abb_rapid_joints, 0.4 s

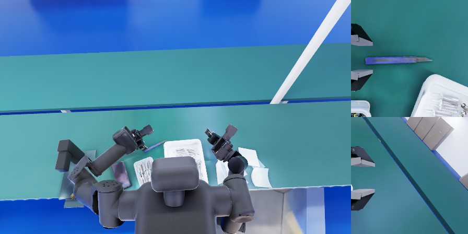R joints 10 -1 -18 -133 -75 61 -41, 436 -218 196, 81 18 -55, -23 -78 -59, 39. L joints -36 47 -52 -113 5 73 -48, 421 196 74, 14 -25 -96, -90 -44 -2, 42. Camera -119 -12 1290, 52 0 -85, -4 -100 -2
T_ROB_R: MoveAbsJ [10.0,-0.6,-18.5,-133.1,-75.1,61.0,-40.8], vmax, fine, tool0;
T_ROB_R: g_MoveTo 38.9;
T_ROB_L: MoveAbsJ [-35.5,46.7,-51.6,-113.3,5.1,72.7,-48.5], vmax, fine, tool0;
T_ROB_L: g_MoveTo 41.7;

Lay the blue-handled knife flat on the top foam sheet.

T_ROB_R: g_MoveTo 37.9;
T_ROB_L: MoveAbsJ [-32.0,44.5,-52.0,-106.8,4.0,66.6,-45.9], vmax, fine, tool0;
T_ROB_L: g_MoveTo 42.7;
